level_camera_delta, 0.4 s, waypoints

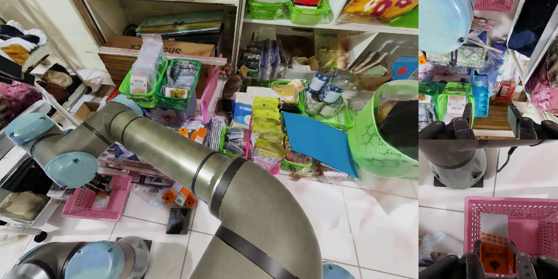R -386 591 153, -1 98 -18, -100 0 7, 37. L -439 249 315, 3 88 47, -100 0 8, 49. Camera 757, -2 86 51, 100 2 0

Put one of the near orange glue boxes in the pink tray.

R471501510500503500499 L500500500500500500501
